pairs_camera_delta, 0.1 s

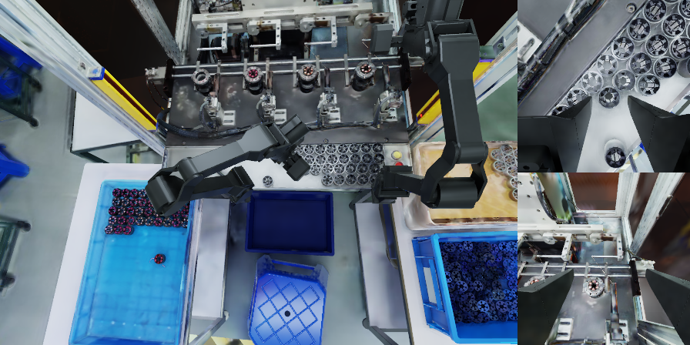R 360 -348 695, 7 -56 83, 99 -2 -10, 86. L 90 -54 879, 33 6 94, 65 71 -27, 43. Camera 1022, -11 -28 -95

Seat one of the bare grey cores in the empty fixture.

R: position x=+0 y=+0 z=+0 rotation rx=+0.0 ry=+0.0 rz=+0.0 | L: position x=+0 y=+3 z=+12 rotation rx=+0.0 ry=+0.0 rz=-0.2 grip=+1
